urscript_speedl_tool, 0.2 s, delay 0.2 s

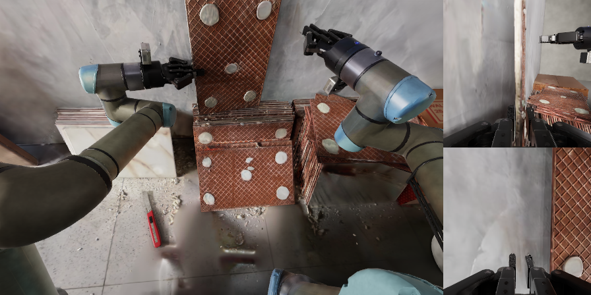R 242 294 547, -35 9 93, -94 0 -35, 14. L -58 422 540, 95 10 29, 29 -5 -96, 16. Camera 858, 2 85 52, 100 -3 0

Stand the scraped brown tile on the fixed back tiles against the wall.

speedl(in_tool([-0.002, 0.002, -0.024, 0.00, 0.00, 0.00]), a=5) # right
rq_move(183) # right
speedl(in_tool([0.002, -0.013, -0.005, 0.21, -0.05, -0.05]), a=5) # left
rq_move(184) # left
